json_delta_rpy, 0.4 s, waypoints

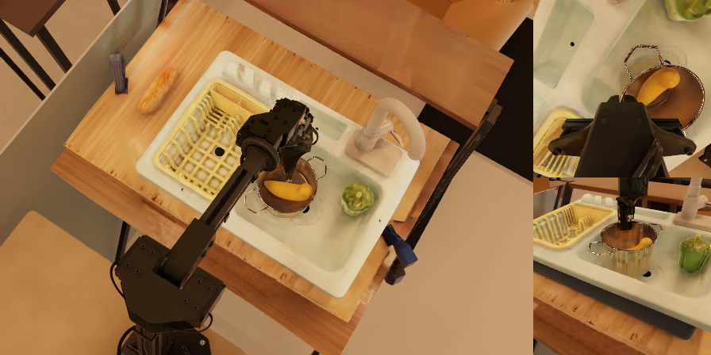R 371 18 94, 0 0 -100, -78 -62 0, 7. Camera 126 -110 854, 25 17 -95, 55 -83 0

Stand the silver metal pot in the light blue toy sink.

{"arm": {"position": {"x": 0.3, "y": -0.6, "z": -4.7}, "rotation": {"roll": 0.0, "pitch": 0.0, "yaw": -0.5}, "grip": 0.40}}
